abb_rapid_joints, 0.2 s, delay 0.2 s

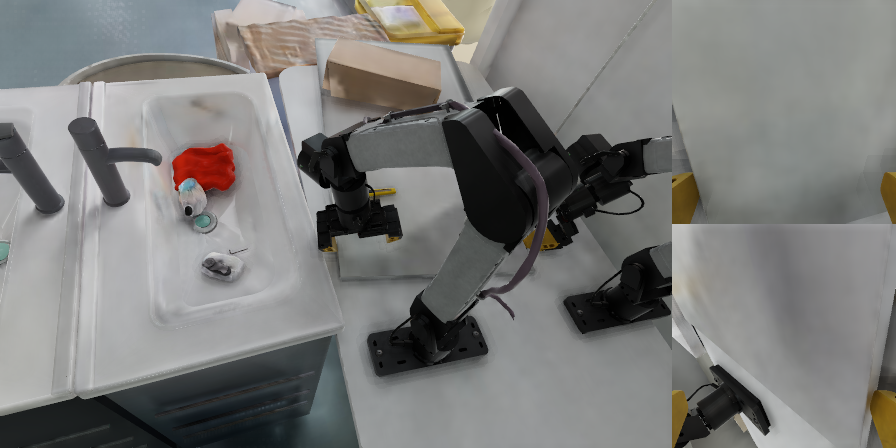R joints 2 81 30 -38 -49 16, 177 -62 50, -1 76 -65, -25 -63 -73, 93. L joints 27 92 49 -56 14 36, 210 260 33, -2 -27 -96, -13 -95 27, 94. Camera -171 467 663, 55 -22 -81, -22 -97 11
T_ROB_R: MoveAbsJ [1.8,80.7,29.7,-38.3,-49.0,16.4], vmax, fine, tool0;
T_ROB_R: g_MoveTo 93.1;
T_ROB_L: MoveAbsJ [27.3,92.1,49.3,-55.8,13.7,36.1], vmax, fine, tool0;
T_ROB_L: g_MoveTo 93.7;

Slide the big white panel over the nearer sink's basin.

T_ROB_R: MoveAbsJ [5.0,77.3,27.3,-41.5,-41.4,18.3], vmax, fine, tool0;
T_ROB_R: g_MoveTo 94.0;
T_ROB_L: MoveAbsJ [23.7,91.4,43.5,-53.2,14.8,33.2], vmax, fine, tool0;
T_ROB_L: g_MoveTo 94.0;
